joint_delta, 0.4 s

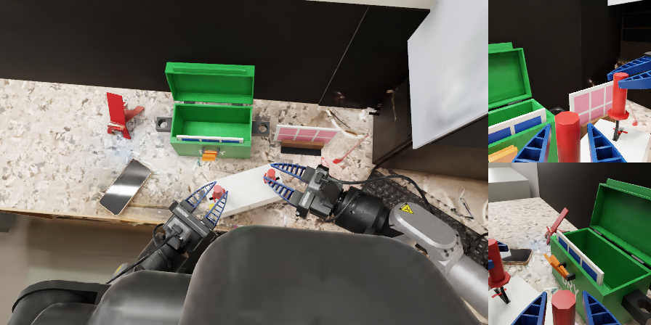R joints -6 -60 43 -116 31 -18 -27, 293 -34 204, 39 90 -21, 92 -40 -1, 29. L joints 38 21 -21 -108 -24 -39 68, 246 86 190, 82 -57 8, -57 -82 0, 31. Camera 125 17 914, 26 2 -97, 8 -100 0

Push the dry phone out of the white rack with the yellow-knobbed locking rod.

R508500496494499504497502 L500501502501501496500501
